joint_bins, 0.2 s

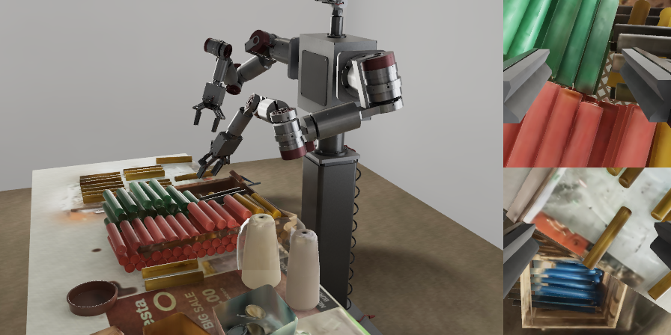R joints 113 -38 -70 -125 67 129 -4, 310 -473 256, 31 2 -95, 63 -76 19, 82. L joints 13 84 2 -86 -49 57 -39, 422 -32 220, 33 -47 -82, -90 -41 -13, 54. Camera 894 1739 911, -32 -88 -34, -94 34 0

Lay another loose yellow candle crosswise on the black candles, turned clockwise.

128 128 128 128 128 128 128 254 127 128 128 128 128 130 127 171
